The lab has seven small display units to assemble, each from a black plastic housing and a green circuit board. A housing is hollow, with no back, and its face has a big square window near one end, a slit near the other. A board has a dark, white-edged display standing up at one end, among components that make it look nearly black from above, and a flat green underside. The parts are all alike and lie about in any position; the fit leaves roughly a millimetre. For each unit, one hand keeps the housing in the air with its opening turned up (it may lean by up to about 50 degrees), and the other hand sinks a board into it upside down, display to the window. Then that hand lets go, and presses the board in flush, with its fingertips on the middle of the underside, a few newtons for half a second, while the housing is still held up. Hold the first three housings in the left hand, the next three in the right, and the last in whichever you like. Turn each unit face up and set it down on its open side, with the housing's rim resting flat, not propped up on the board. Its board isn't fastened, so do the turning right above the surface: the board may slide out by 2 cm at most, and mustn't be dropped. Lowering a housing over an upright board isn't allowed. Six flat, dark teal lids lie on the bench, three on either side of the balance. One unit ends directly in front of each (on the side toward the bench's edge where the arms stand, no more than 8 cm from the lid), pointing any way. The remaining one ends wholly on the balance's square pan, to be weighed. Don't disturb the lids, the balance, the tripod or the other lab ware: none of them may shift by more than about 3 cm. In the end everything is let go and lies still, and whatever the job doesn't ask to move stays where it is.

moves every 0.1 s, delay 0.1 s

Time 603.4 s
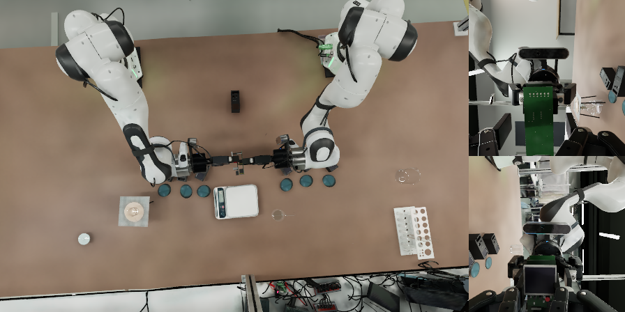C583 R509808280599500511500400500035e404725351 L510809278400501491501600505068e608725363

L500500501499500501460
L500500501499500501460
L500499501499500501460
L500499501499500501460
L500499501499500500462
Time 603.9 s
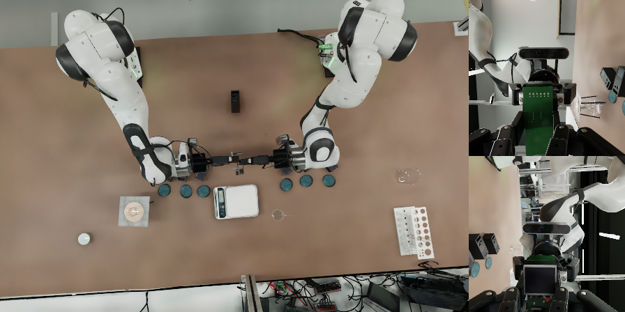C583 R509808280599500511500400500035e404725351 L510809278400501491500600505036e608725363

L500499501499500500465
L500499501499500500465
L500499501499500500465
hold
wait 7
R500500501500500501539
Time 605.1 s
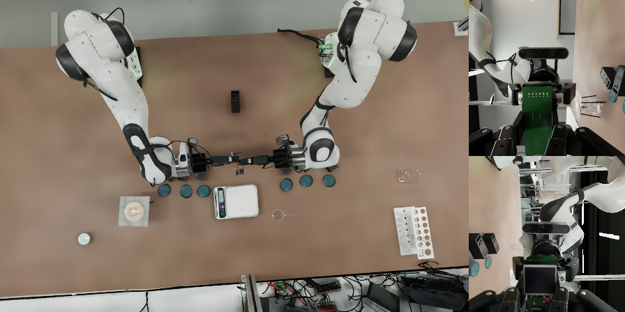C583 R509808280599500511500400500035e404725351 L510809277400501491500600504035e607725363

R500500501500500501539
R500500501500500501539
R499500501500500501531
R499500500500500500522 L502499499
R499499500500500500513 L502499499
